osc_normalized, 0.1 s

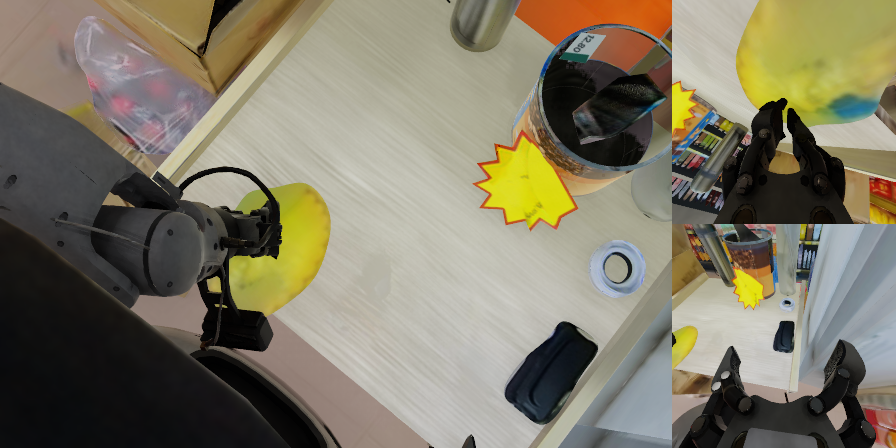R 252 -244 143, 96 14 -26, 15 -99 2, 121. L 283 117 11, 43 -18 -89, -49 78 -39, 0. Camera 210 -40 1023, 12 10 -99, 63 -78 0

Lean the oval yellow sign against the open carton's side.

[0.000, 0.000, 0.000, 0.000, 0.000, 0.000, -1.00, -0.018, -0.009, 0.001, 0.000, -0.007, -0.005, 1.00]
